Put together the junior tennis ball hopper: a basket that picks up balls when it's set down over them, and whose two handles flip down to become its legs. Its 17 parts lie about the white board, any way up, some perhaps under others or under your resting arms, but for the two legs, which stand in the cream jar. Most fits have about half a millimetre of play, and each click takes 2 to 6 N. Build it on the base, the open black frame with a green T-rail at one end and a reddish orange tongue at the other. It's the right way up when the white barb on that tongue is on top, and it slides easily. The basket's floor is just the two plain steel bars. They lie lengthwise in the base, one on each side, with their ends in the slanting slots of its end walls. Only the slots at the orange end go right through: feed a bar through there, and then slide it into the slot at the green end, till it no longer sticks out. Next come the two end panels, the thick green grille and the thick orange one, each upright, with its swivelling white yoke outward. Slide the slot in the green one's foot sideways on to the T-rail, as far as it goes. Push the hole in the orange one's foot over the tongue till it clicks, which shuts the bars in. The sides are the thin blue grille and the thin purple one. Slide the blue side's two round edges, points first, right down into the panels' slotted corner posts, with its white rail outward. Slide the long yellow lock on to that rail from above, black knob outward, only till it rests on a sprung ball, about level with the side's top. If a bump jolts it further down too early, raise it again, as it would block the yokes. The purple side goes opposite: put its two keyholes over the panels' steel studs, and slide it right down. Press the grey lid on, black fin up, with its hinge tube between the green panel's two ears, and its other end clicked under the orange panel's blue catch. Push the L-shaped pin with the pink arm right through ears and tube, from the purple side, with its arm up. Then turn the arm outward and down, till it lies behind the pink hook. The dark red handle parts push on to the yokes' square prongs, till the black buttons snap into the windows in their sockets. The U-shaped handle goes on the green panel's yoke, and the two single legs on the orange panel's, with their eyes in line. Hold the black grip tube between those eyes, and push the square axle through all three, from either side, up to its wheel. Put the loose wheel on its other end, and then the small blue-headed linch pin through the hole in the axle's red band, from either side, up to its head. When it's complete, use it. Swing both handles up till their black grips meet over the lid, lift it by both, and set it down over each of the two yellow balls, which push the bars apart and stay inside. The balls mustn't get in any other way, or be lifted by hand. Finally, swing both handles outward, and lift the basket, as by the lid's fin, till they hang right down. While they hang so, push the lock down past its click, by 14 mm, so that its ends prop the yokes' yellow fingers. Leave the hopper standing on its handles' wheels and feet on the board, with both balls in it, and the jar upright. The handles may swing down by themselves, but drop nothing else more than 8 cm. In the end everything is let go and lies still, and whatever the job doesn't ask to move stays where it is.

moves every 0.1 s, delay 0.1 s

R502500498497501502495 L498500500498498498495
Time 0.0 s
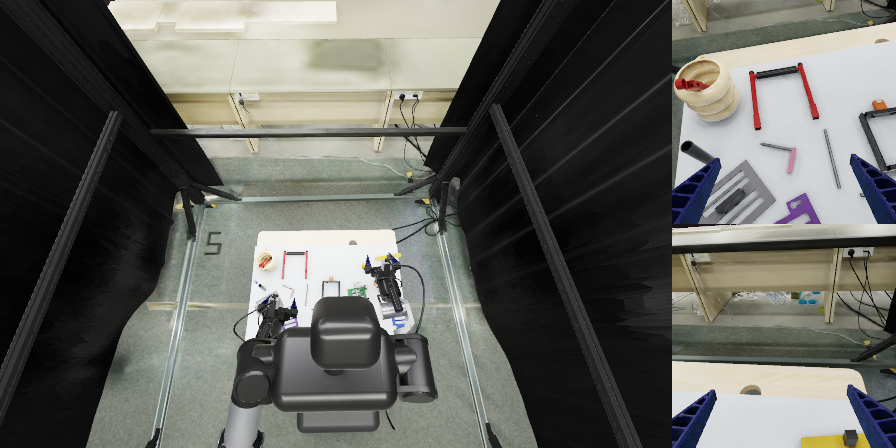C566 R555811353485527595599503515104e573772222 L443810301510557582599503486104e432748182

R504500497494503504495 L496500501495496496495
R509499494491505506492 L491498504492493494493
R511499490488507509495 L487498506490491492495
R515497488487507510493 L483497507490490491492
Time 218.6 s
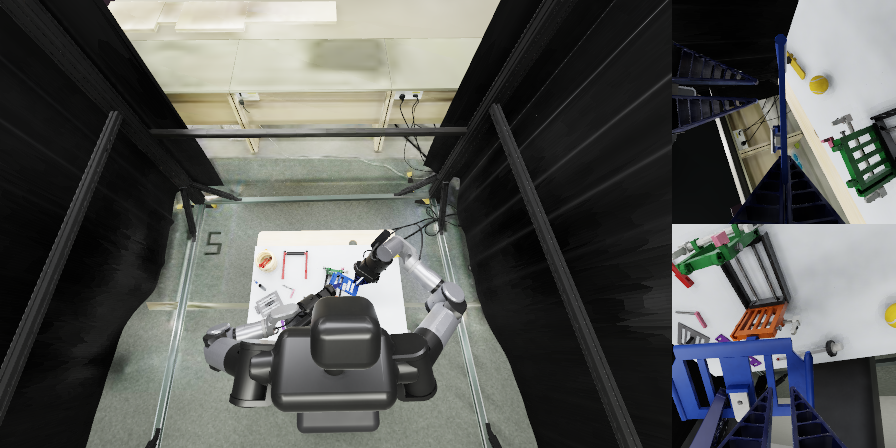C566 R526806315458588477584527453016e597738286 L509807314568549555463587468004e402760250

R503495503 L490497496486489496497
L492498497486489495497
L492498498487488496497
L492499498487487496497
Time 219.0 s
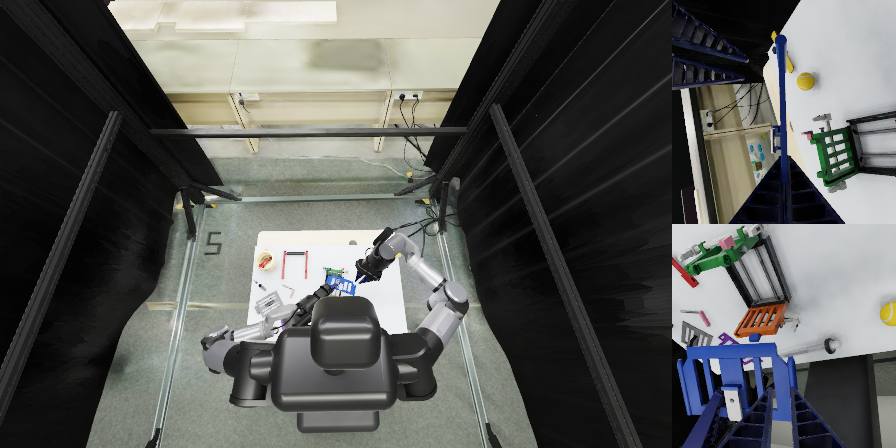C566 R527804316458588477584528453016e598737286 L505805313562555556476581446004e402760248

L493498498488487495497
L492499498488487495497
L492500498487487496497
L492500499488487496497
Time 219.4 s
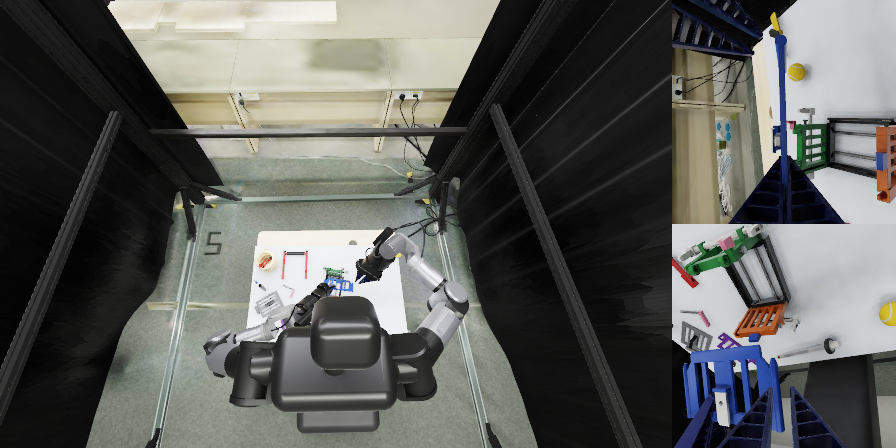C566 R528804316458588477584528453016e598737286 L502805312555561557494571430004e405763245

L493500500489487495497
L492502499488486495497
L492502500489486496497
L493502500489486496497
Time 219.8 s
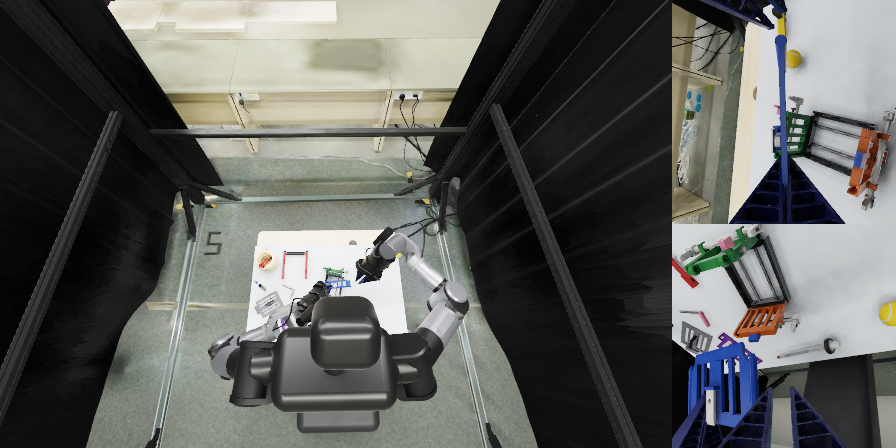C566 R528804316458588477584528453016e598737286 L499805312549567556514558420004e409766243

L493502500489486495497
L493502501490485495497
L492504501490485496497
L493504501491485496497
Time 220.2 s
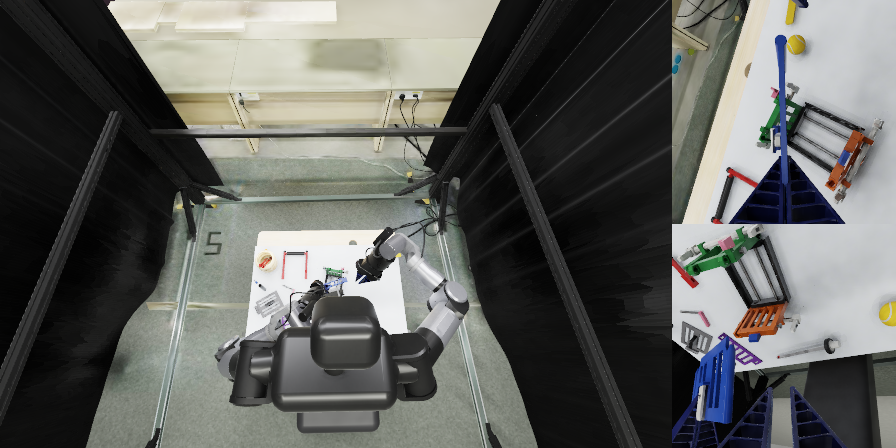C566 R528804316458588477584528453016e598737286 L496806313542572556535544417004e415769241

L493504501491485496497
L493505501491484496497
L493506502491484496497
L493507502491484496497
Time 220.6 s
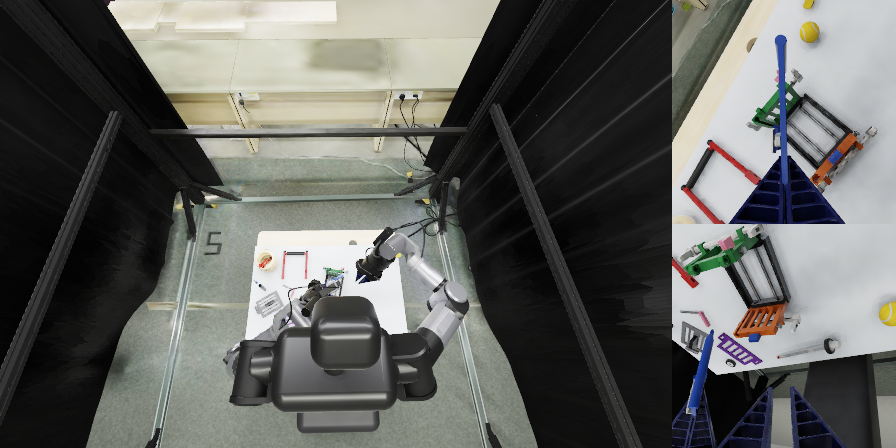C566 R528804316458588477584528453016e598737286 L493807313535576555556530423004e422773239

L492506502492484496497
L493506502492483496497
L494507503492483496497
L495508503493484496497e510502507
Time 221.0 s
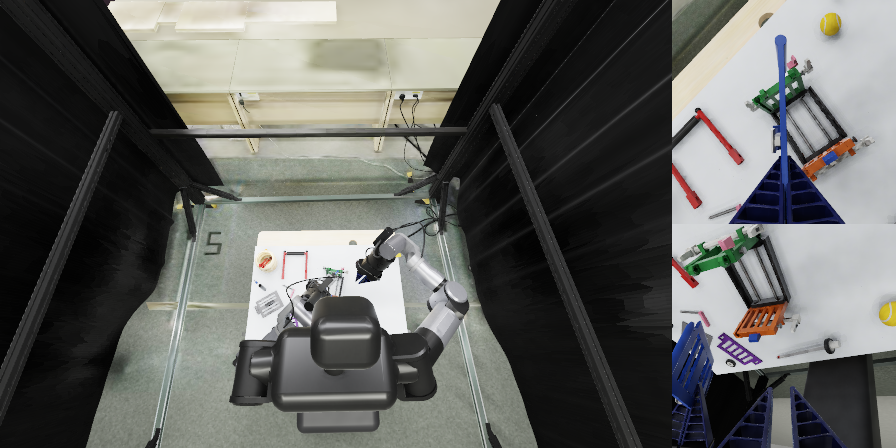C566 R528804316458588477584528453016e598737286 L491809315527580554575517436004e430775238

L495508502493483497497e506501510
L496507503494484498497
L498507504494484497497
L496508505494483496497
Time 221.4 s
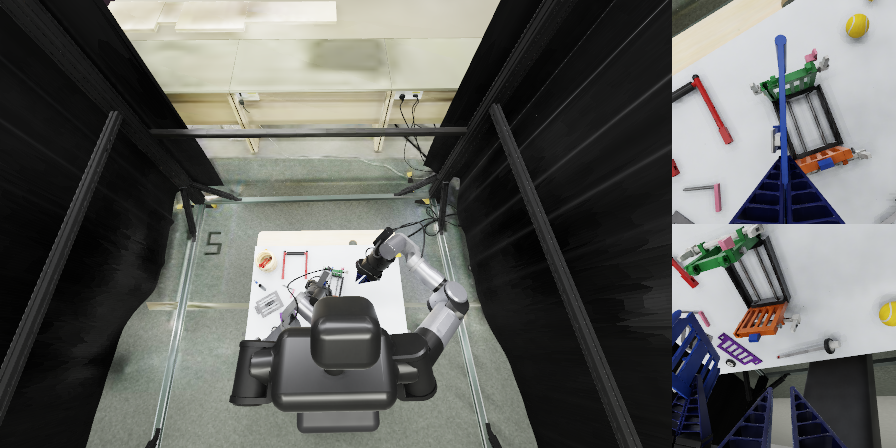C566 R528804316458588477584528453016e598737286 L489811316519584552589507456004e435776240

L497509505495483496497e504500512
L498513506496485498497e498499517
L500516509497488499497
L501518507497493499497
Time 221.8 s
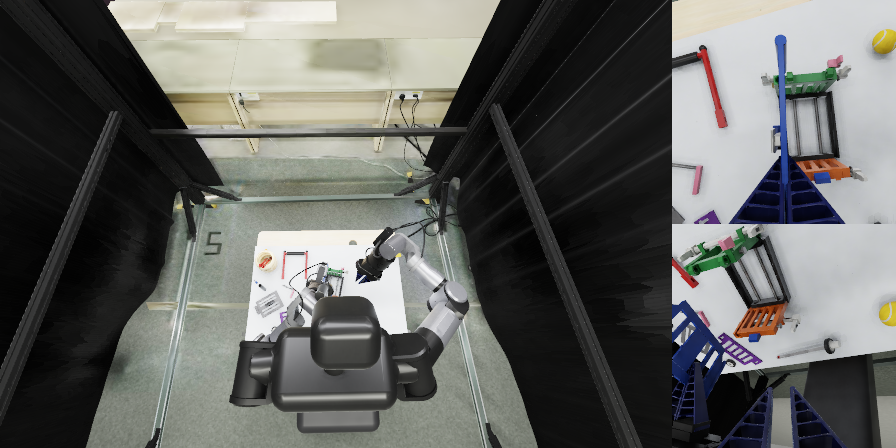C566 R528804316458588477584528453016e598737286 L488815319511586550598500478004e437776244

L500517504e491497511
L500513503e485496514
L499511502
L500510500
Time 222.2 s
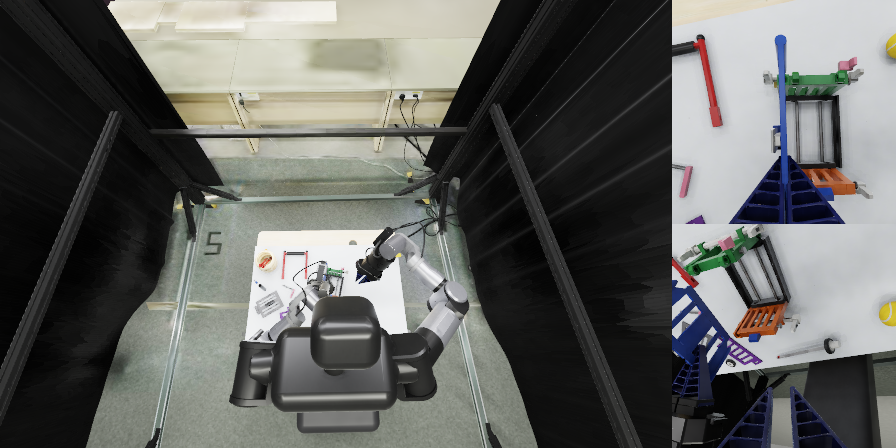C566 R528804316458588477584528453016e598737286 L489821321510587549598499482004e436776247

L499509499
L498509498e489497509
L498507498e487496511
L499506500
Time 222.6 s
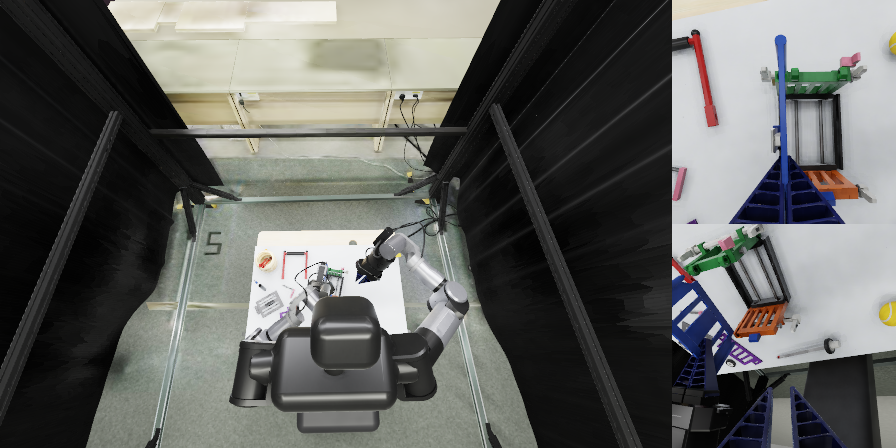C566 R528804316458588477584528453016e598737286 L489824320510587549598498483004e434775248

L500506500
L499507500
L499505499e495498505
L499503498e495498505
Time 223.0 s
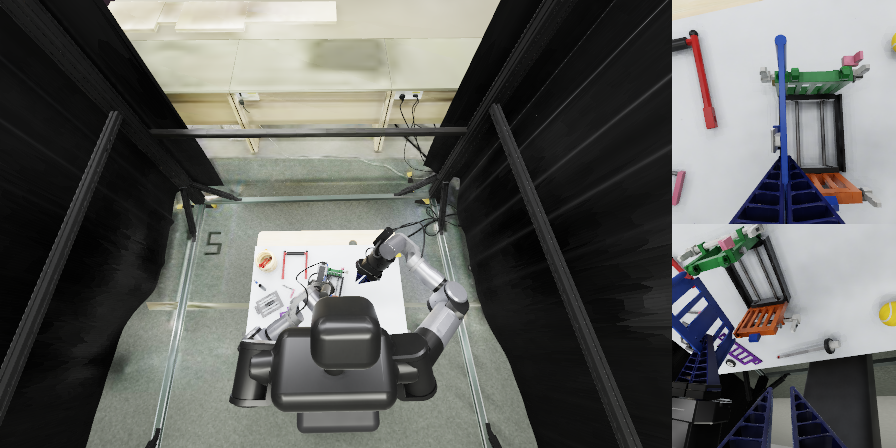C566 R528804316458588477584528453016e598737286 L489826321510587549598498482004e432775250

hold
hold
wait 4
L499503500
L500505500
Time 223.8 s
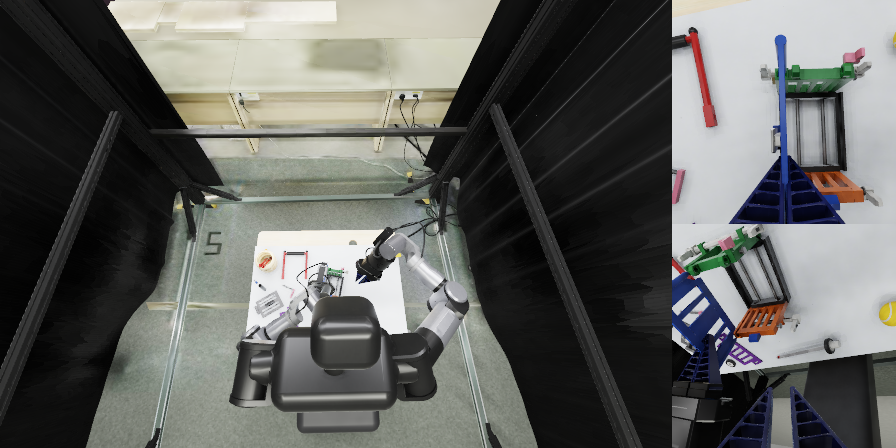C566 R528804316458588477584528453016e598737286 L489826320510587549598499482004e431774251

L500503500
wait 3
L500501500
L500502500
L500503500
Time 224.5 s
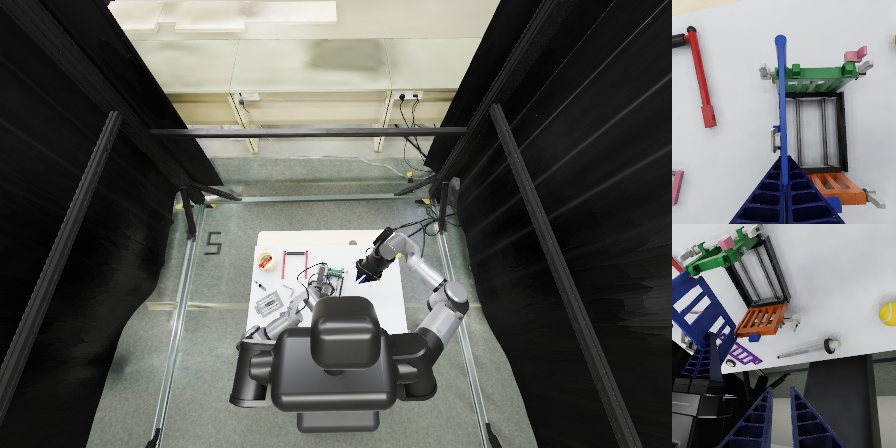C566 R528804316458588477584528453016e598737286 L489827320510587549598499482004e431774251

L500504500
L500504500e496498506
L500504499e495497507
L500503500
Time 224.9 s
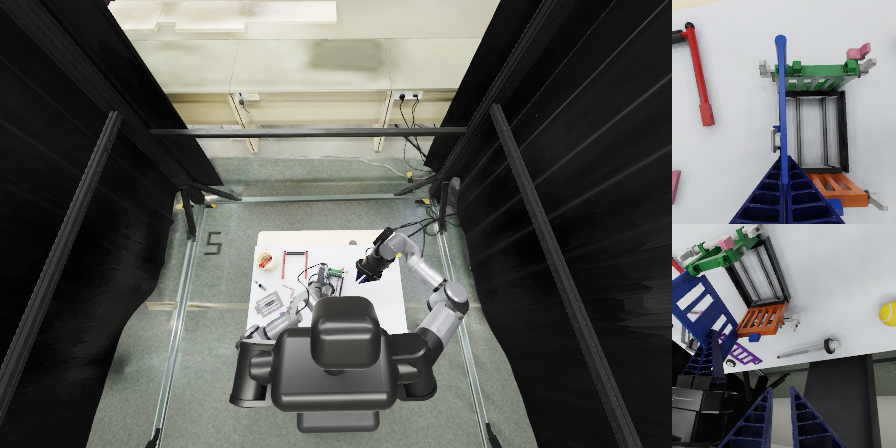C566 R528804316458588477584528453016e598737286 L489829320510587548598498482004e430774251

L500504500
L500505500
L500506500
L499507498
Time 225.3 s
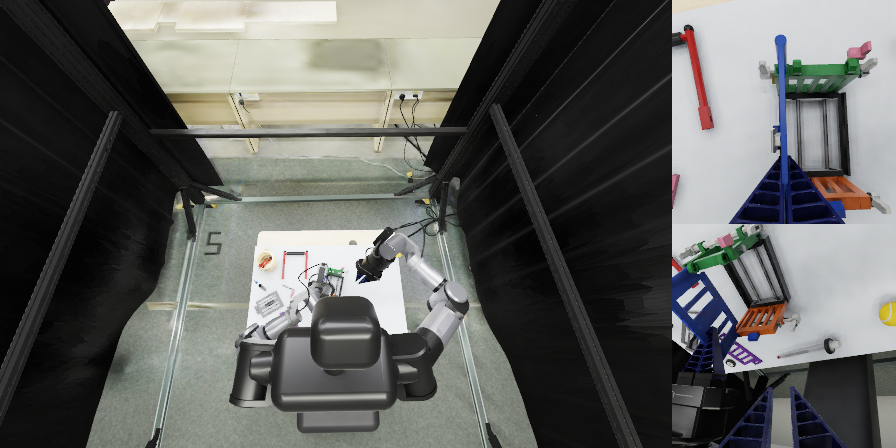C566 R528804316458588477584528453016e598737286 L489830321510586549598499482004e429773252

L499508497e497498505
L499509496e497498505
L499509497
L500504500
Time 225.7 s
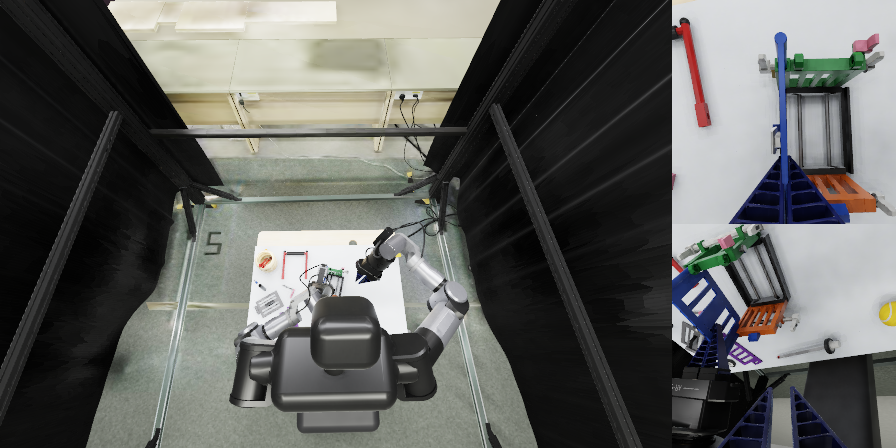C566 R528804316458588477584528453016e598737286 L489832320510587549598499482004e428773253

L500504500
L500505500
L500506500
L500506499
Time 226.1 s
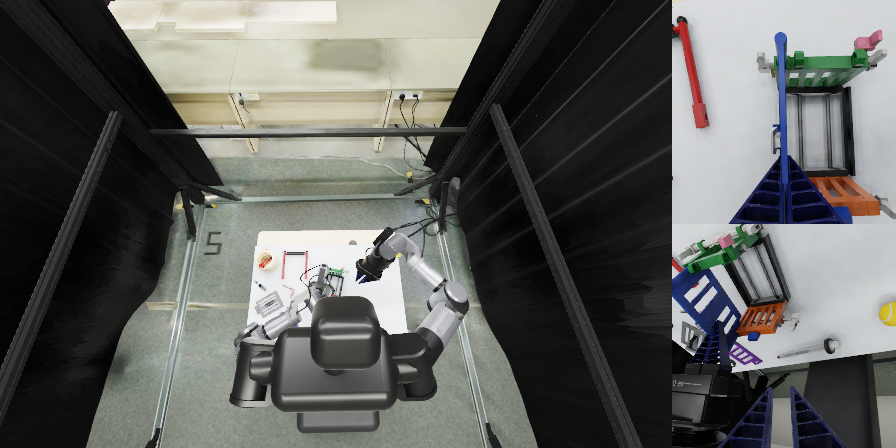C566 R528804316458588477584528453016e598737286 L489834321510587549598499482004e428773253

L500507499
L500506499e498498504
L500506499e498498504
L500504500
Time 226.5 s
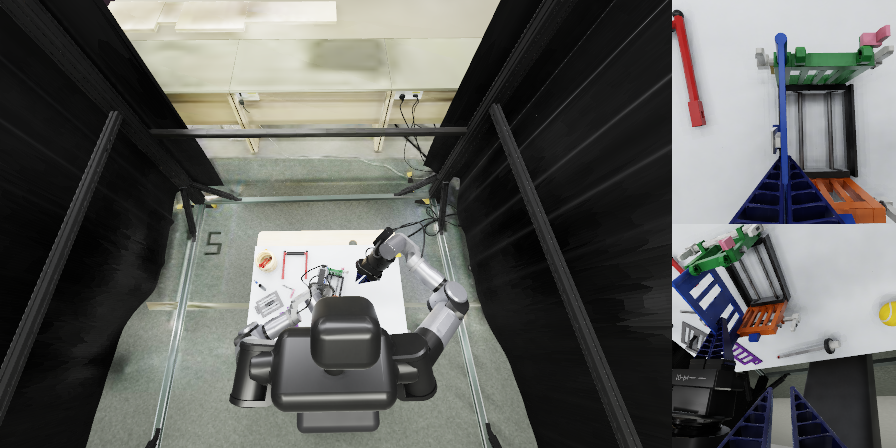C566 R528804316458588477584528453016e598737286 L489836320510587549598499482004e428773253

L500504500
L500505501501501501497
L500506500
L500504500
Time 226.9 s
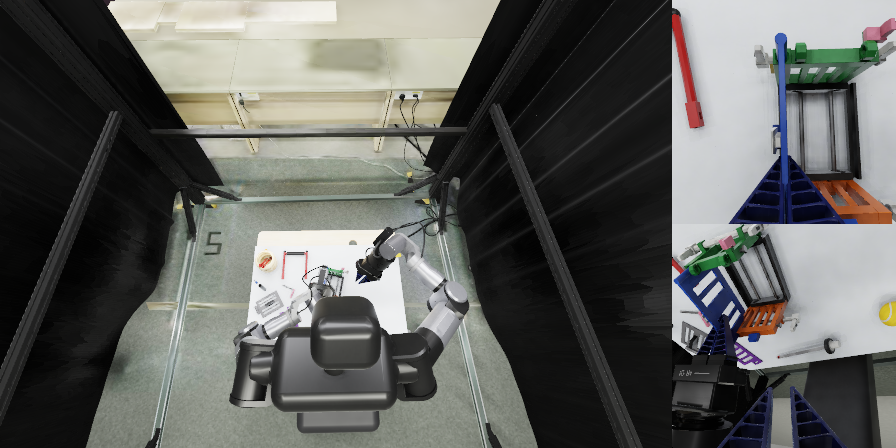C566 R528804316458588477584528453016e598737286 L489838320510587549598499481004e428773253

L500504500
L500505500
L500506499
L500505499
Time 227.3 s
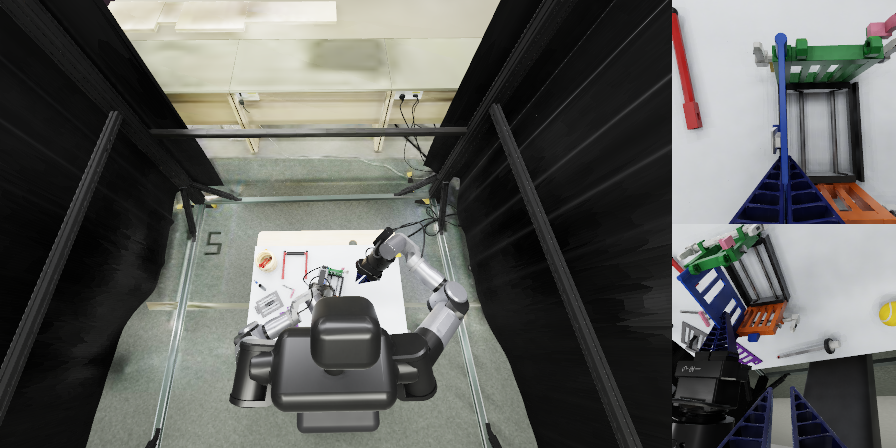C566 R528804316458588477584528453016e598737286 L489840321510586549598500481004e428773253

L500505499
L501506499
L501506499e499499504
L500505499e498498504
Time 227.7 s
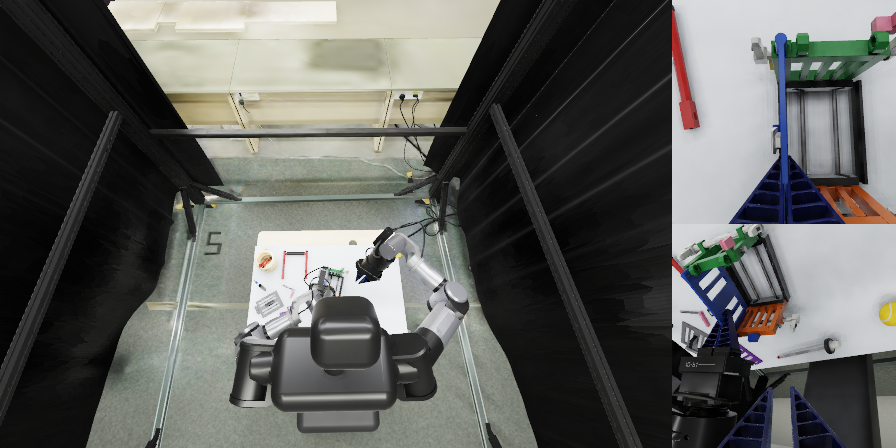C566 R528804316458588477584528453016e598737286 L489842320510586549598500481004e428773253

L500504500
L500504500
L500504500
L500504500
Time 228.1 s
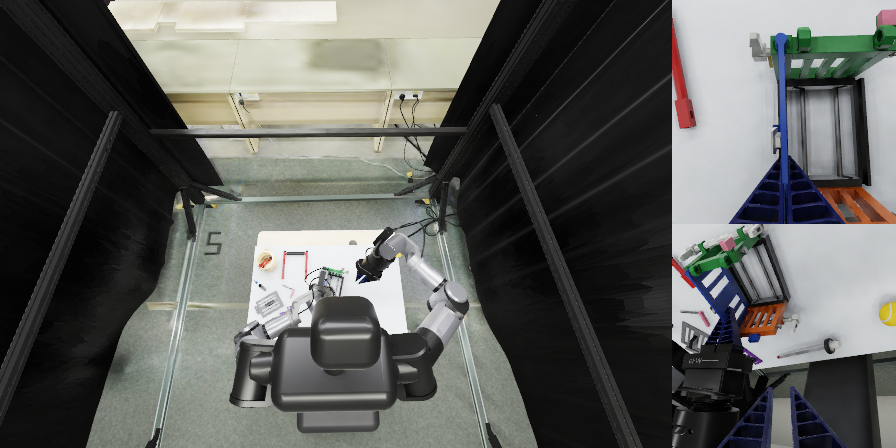C566 R528804316458588477584528453016e598737286 L489843320510587549598500481004e428773254

L501503500
L501503500
L501504500
L501503500
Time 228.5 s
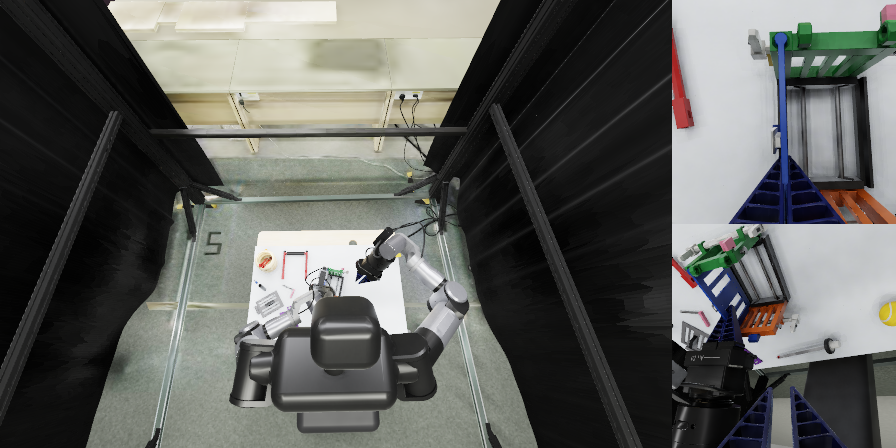C566 R528804316458588477584528453016e598737286 L489845321510586549598500481004e428773254

L500503499
L500503499
L500503498
L500500500
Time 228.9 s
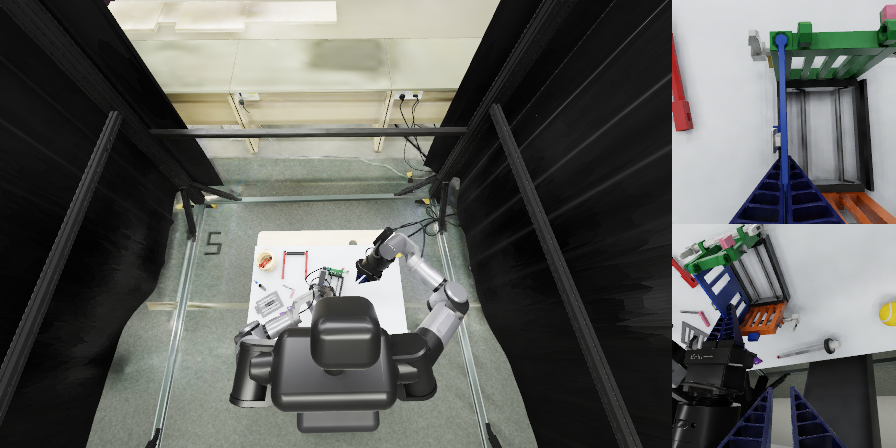C566 R528804316458588477584528453016e598737286 L489845321510586550598500481004e428773254

hold
hold
hold
hold
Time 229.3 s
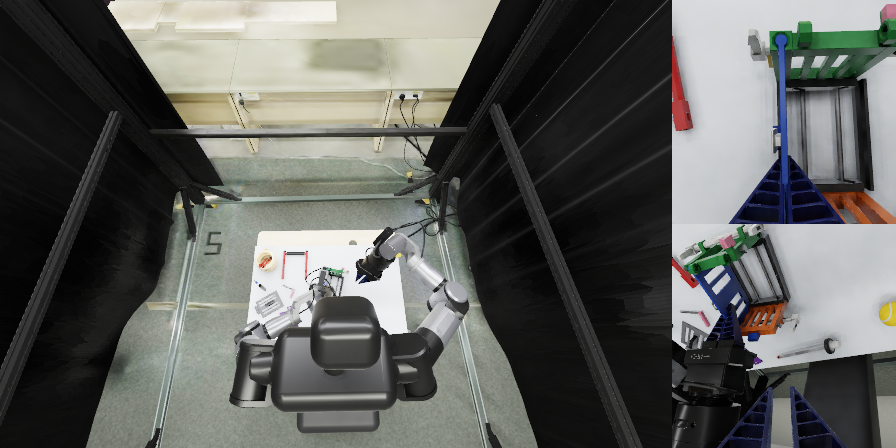C566 R528804316458588477584528453016e598737286 L489845321510586549598500481004e428773254

L500500500500500500517
L500500500501500500517
L500500500501500500513
hold
hold
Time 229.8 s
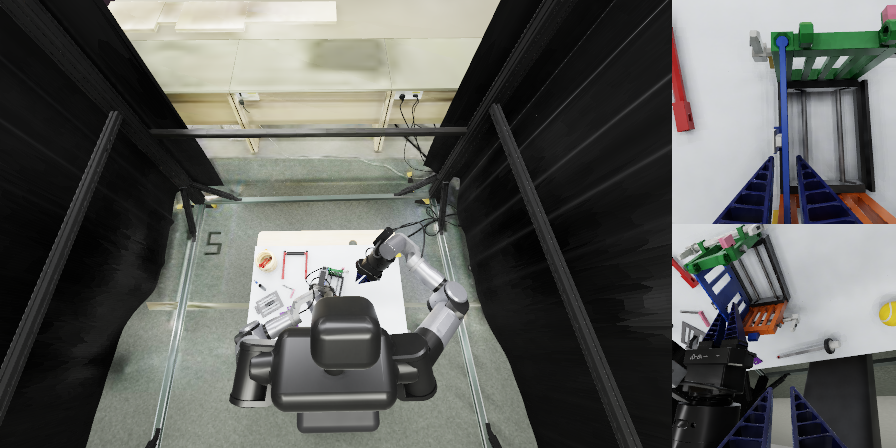C566 R528804316458588477584528453016e598736286 L489845321509586550598500481020e428773254

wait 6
R503502503503498498504
R506504505506497497500
R513510510510494495508
R520516513513492493506
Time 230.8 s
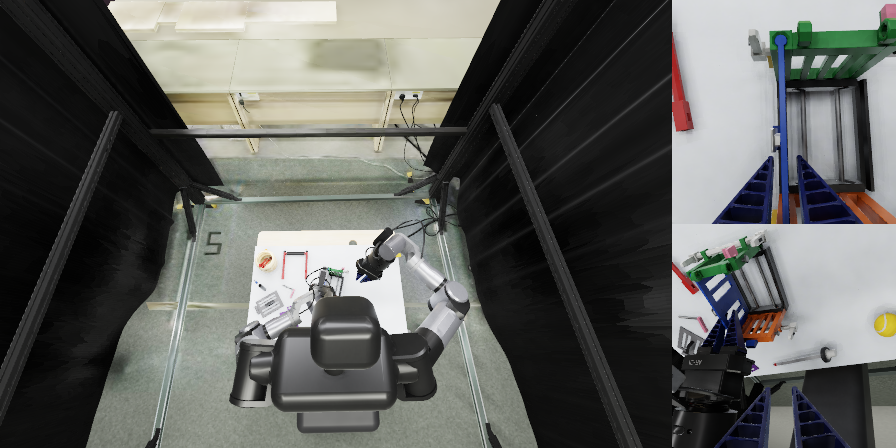C566 R530805318462591482586528458020e599736286 L489845321510586550598500481021e428773254

R523518515512493493508
R524519516511493494505
R521517513509495495500
R521517513508496496505
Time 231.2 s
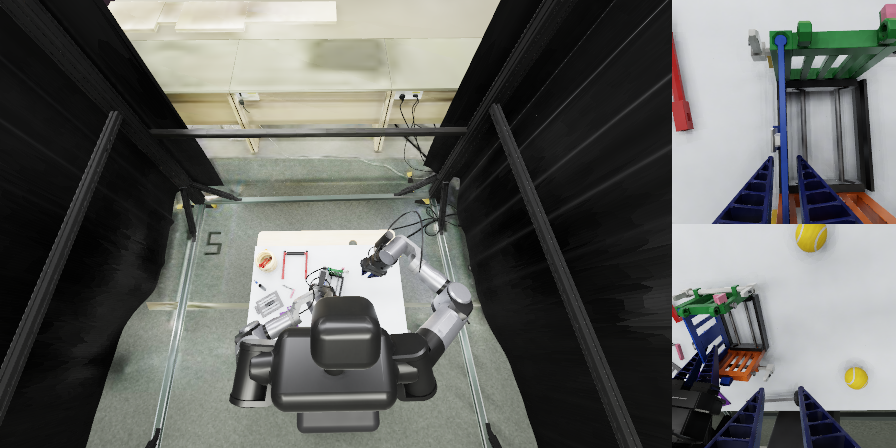C566 R539812325471596495592527472028e601735284 L489845321510586550598500481021e428773254

R523519515508495496505
R526520516508496495500
R526520516508496495506
R526520516508495495505
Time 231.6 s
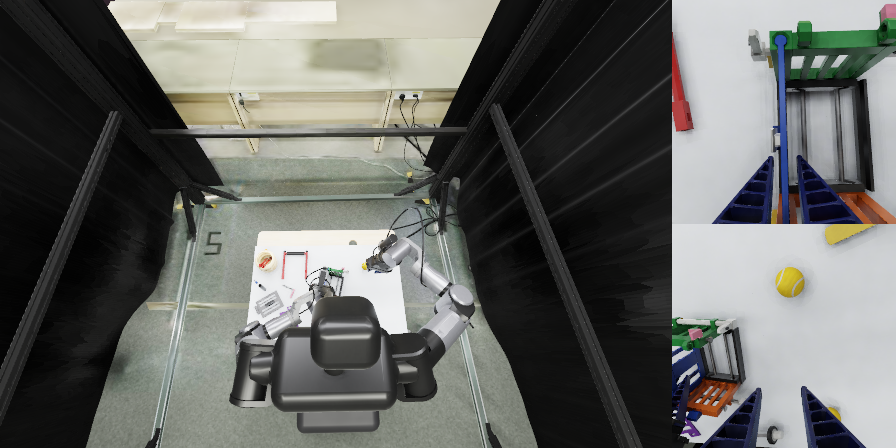C566 R548819333476597506595524483034e603736282 L489845321510586550598500481021e428773254

R526521516509495495500
R516513509505498497500
R516513508504498497500
R521517515508495495500
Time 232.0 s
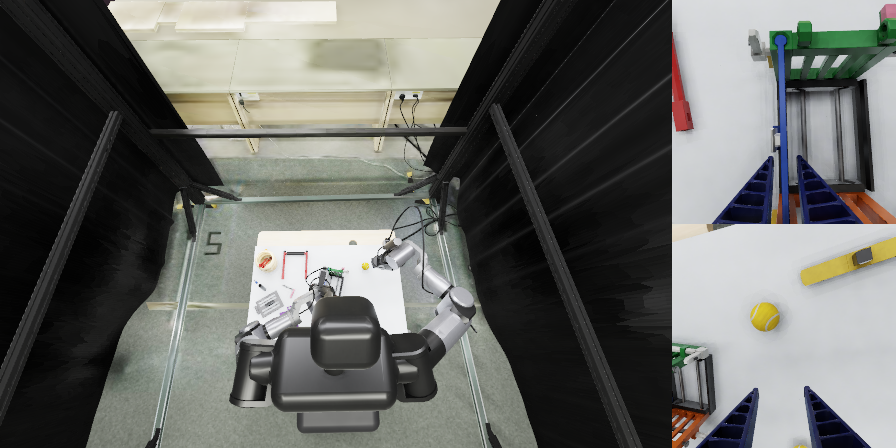C566 R556825339481597516597521491038e604737280 L489845321510586550598500481021e428773254

R526521516508495495500
R525521515509495495500
R526521516510495494500
R521519512508495495500
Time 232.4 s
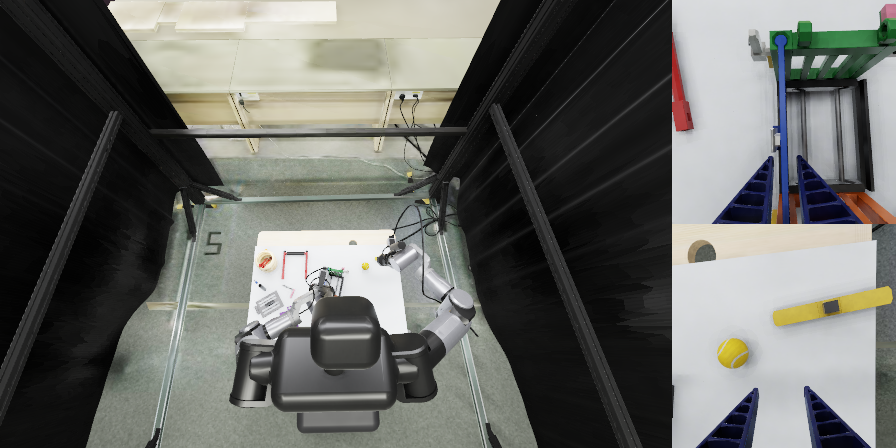C566 R566832348486595529599514501038e604739278 L489845321510586550598500481021e428773254

R519517512508495495500
R518515511509495495500
R515514508508496496500e499511490
R508509503504497498500e499509493
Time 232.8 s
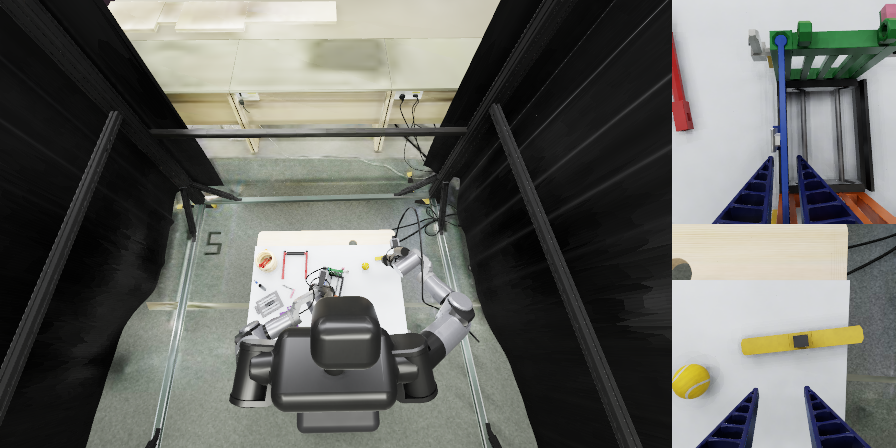C566 R574838354490591541599506510038e604741276 L489845321510586550598500481021e428773254

R505508503504498498500
R505508506505498497500
R504510503504498498500
R504508503503498498500
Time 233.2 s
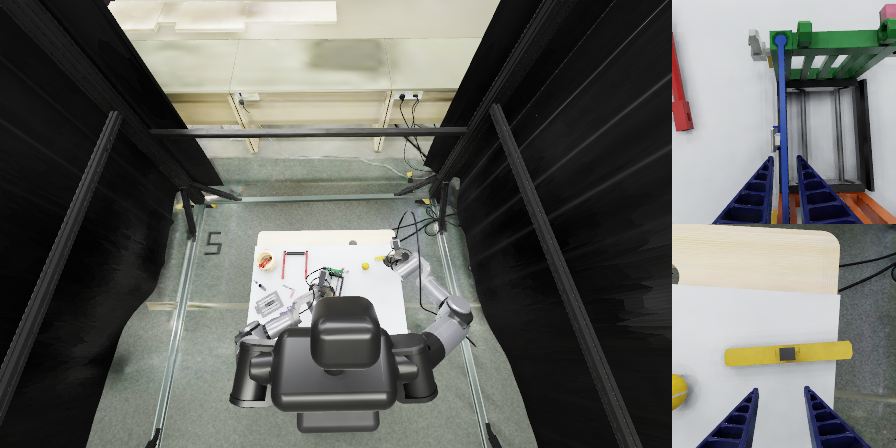C566 R576841357491588547599502514038e603744274 L489845321510586550598500481021e428773254

R504507501502498498500
R501507501
R500508501
R499508502
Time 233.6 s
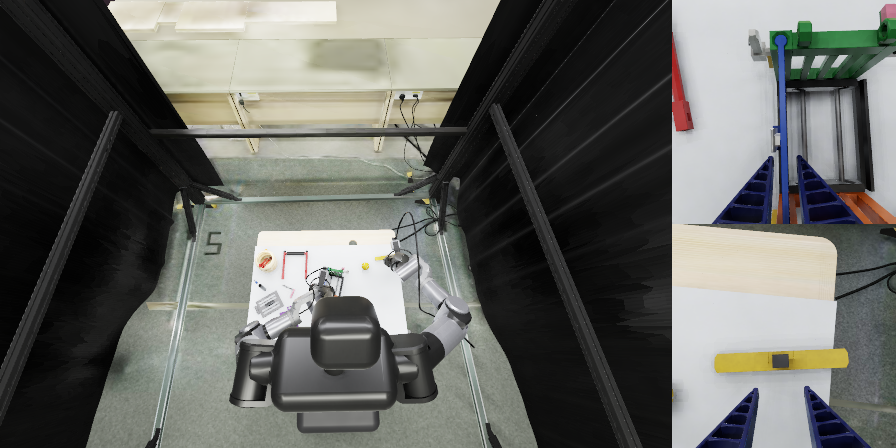C566 R577844358492587549599500516038e603746274 L489845321510586550598500481021e428773254

R499505503
R499503501
hold
hold
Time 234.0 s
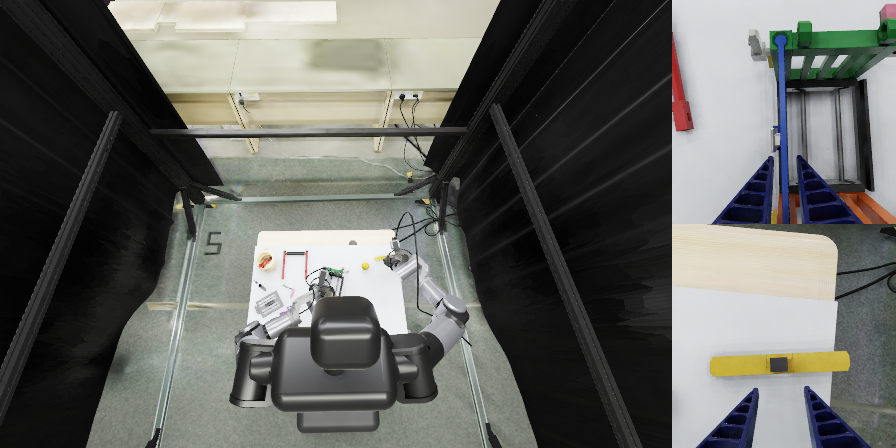C566 R578845359492587549599500516038e601747274 L489845321510586550598500481021e428773254

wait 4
R500502501
R499504502
R499506503
R500506504
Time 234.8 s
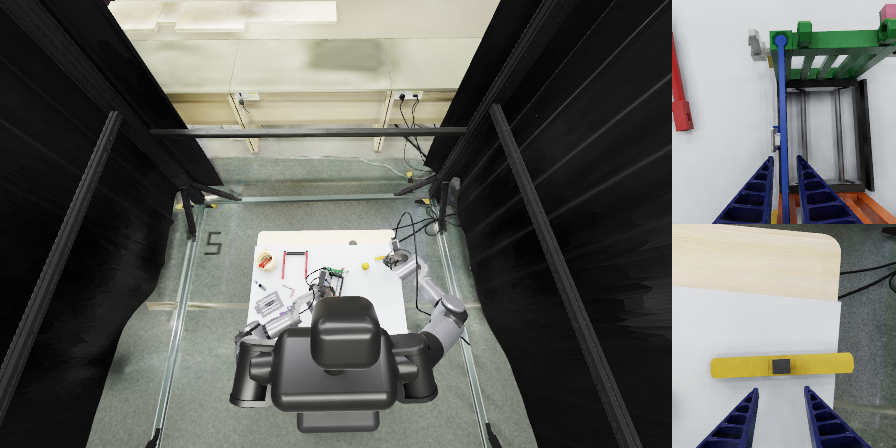C566 R577847359492587549599500516038e600747275 L489845321510586550598500481021e428773254

R501504503
R500504502
R499506503
R500505502
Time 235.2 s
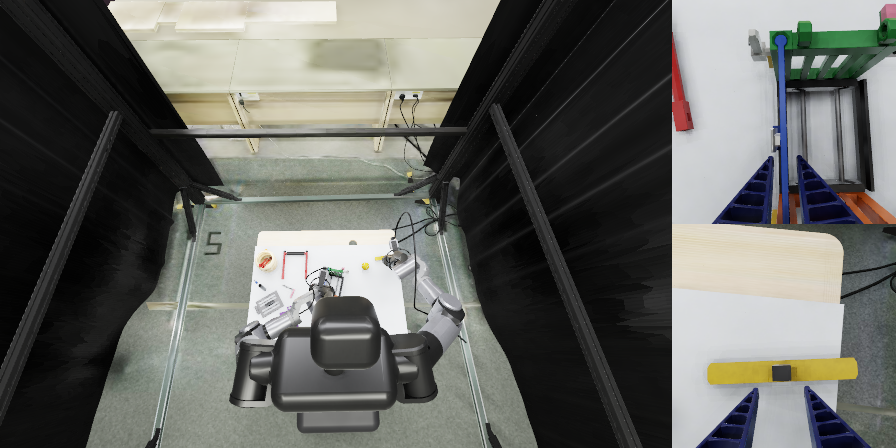C566 R577849360492587549599500516038e598748276 L489845321510586550598500481021e428773254

R501504503
R500505503
R500504503
R501505502
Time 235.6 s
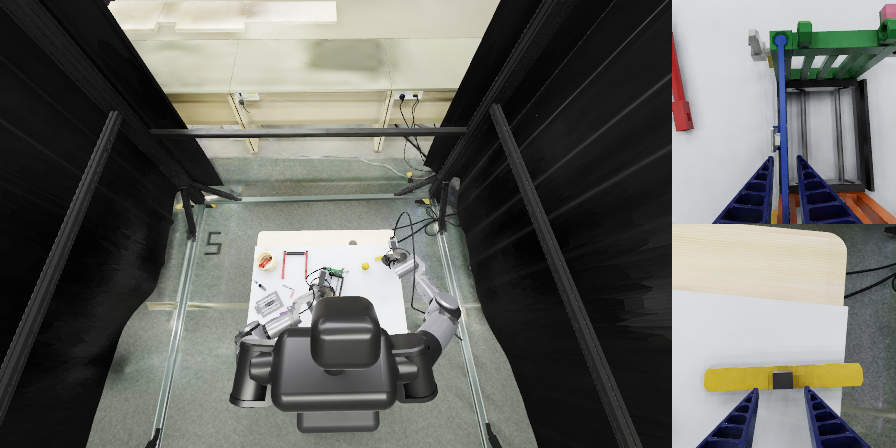C566 R576851362492587549599500516038e596749278 L489845321510586550598500481021e428773254

R500506503
R500505502
R501504503
R501505503
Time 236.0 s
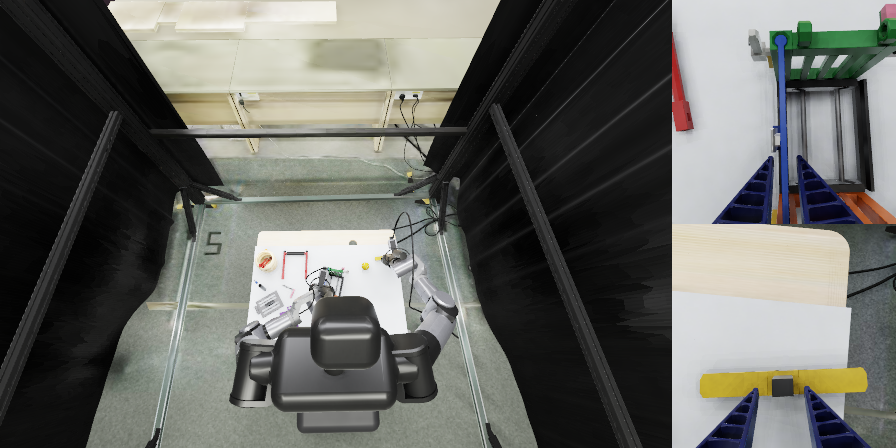C566 R576853363492587549599500516038e593750279 L489845321510586550598500481021e428773254

R500505503
R500504502
R500502501
hold
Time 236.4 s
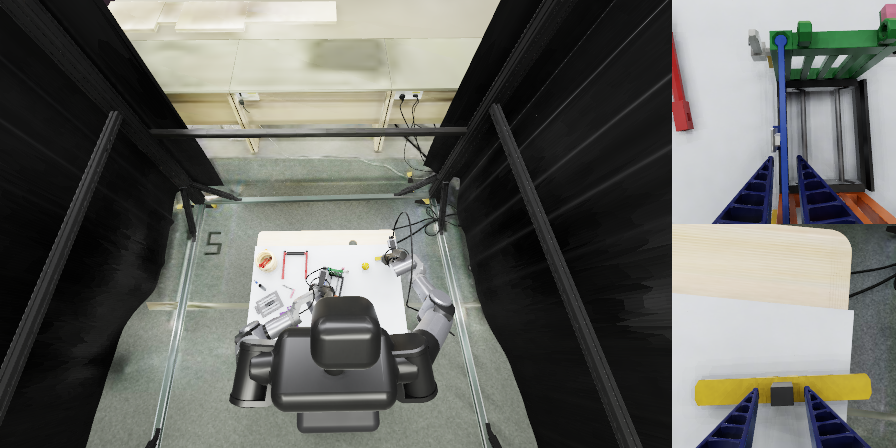C566 R576854364492587549599500516038e591751280 L489845321510586550598500481021e428773254

hold
hold
R500500500501500500463
R500500500501500500463
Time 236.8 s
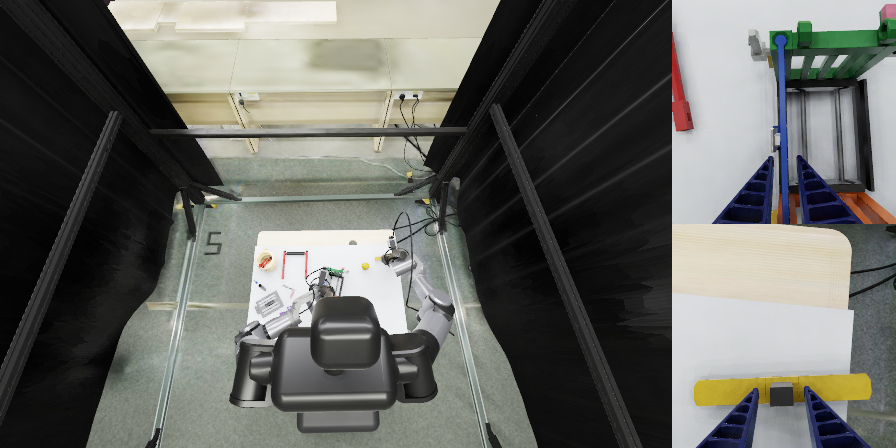C566 R576854364492587549599500516031e591751280 L489845321510586550598500481021e428773254

R501501499500500500477
R502501499500500500485
R502501498499500500485
R502501498499500500485
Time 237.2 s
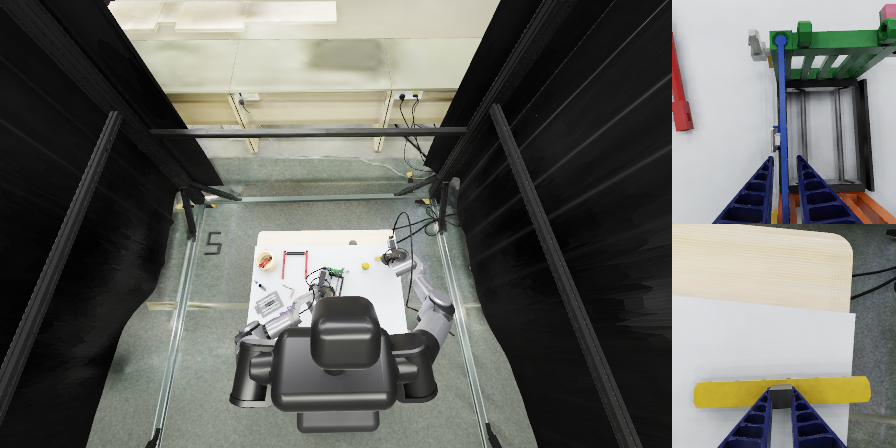C566 R576854364491586550599500517016e591751280 L489845321510586550598500481021e428773254

R502501498
R502501499
R502501499
R502501498
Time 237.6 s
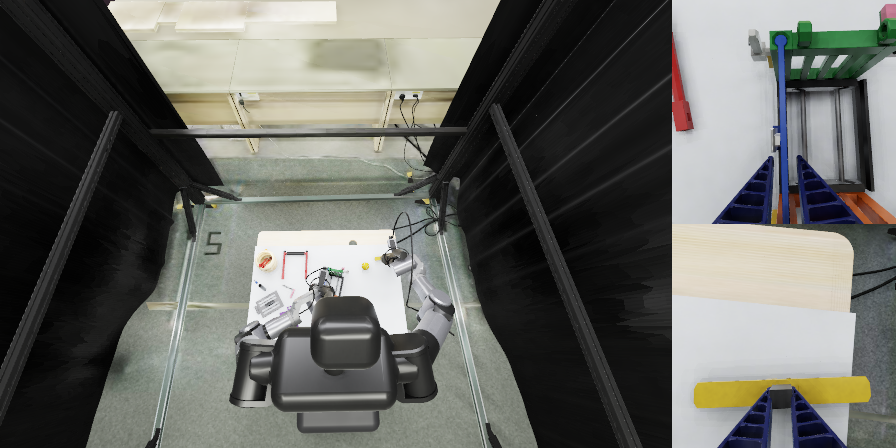C566 R576854364491586550599500517016e591751280 L489845321510586550598500481021e428773254

R501501498
R501501498
R502501498
R502501498
R502501499
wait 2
R501495499 L499496498
R501490499 L499492495
R499481500 L498485491
R497476500501500502490 L498480489
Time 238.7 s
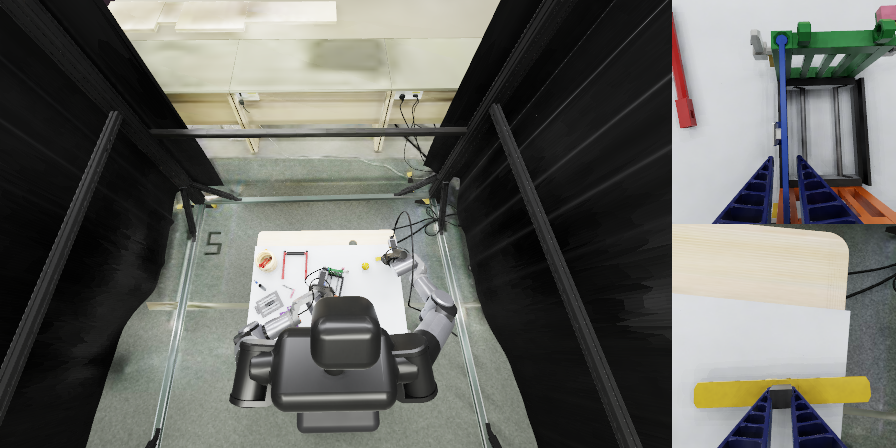C566 R576852363492587549599500516016e594750279 L489842320510586550598500481021e427773253

R491476494502502508490 L503474490499500497500
R485480487502505513490 L507471492499500494500
R481482481501505514490 L512471496499500491500
R477481479501504513490 L516474498498500489500
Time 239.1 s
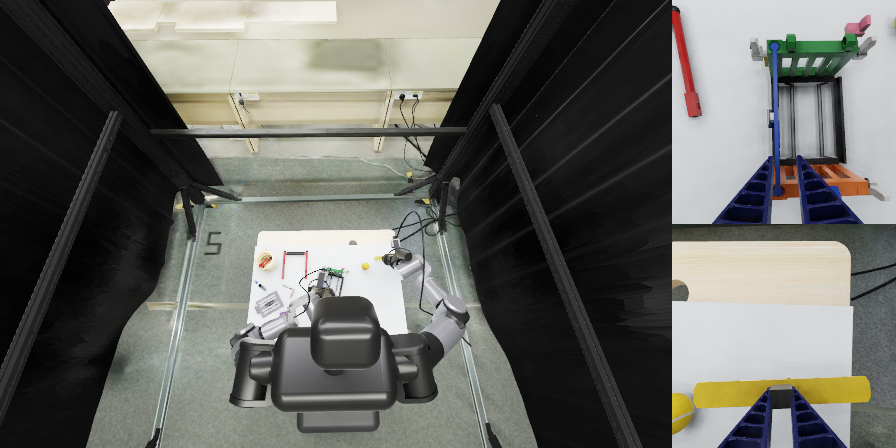C566 R574844360485585550599510513016e601746274 L490833316513586549598496481021e424772252

R479483479501503512490 L516476500499499489500
R479483479502502511490 L517477501499499489500
R479482478502503510490 L519478499498500488500
R477481477501503510490 L519477501499500488500
